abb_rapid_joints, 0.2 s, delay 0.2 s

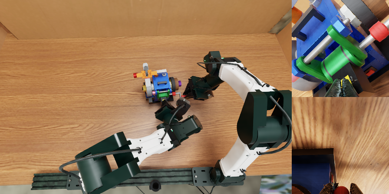R joints 2 114 79 -60 -32 84, 340 -158 80, -9 50 -86, -99 -11 3, 11. L joints -65 111 61 -6 -59 -7, 302 -55 103, 90 10 -43, -22 -73 -65, 0. Camera 62 39 785, 37 -2 -93, -3 -100 1
T_ROB_R: MoveAbsJ [2.0,113.9,78.7,-59.8,-31.6,84.1], vmax, fine, tool0;
T_ROB_R: g_MoveTo 11.1;
T_ROB_L: MoveAbsJ [-65.4,111.4,60.9,-6.3,-58.6,-7.1], vmax, fine, tool0;
T_ROB_L: g_MoveTo 0.0;

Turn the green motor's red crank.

T_ROB_R: MoveAbsJ [2.8,114.7,85.9,-64.2,-30.9,85.1], vmax, fine, tool0;
T_ROB_R: g_MoveTo 5.7;
T_ROB_L: MoveAbsJ [-65.5,111.5,61.0,-7.4,-57.0,-7.3], vmax, fine, tool0;
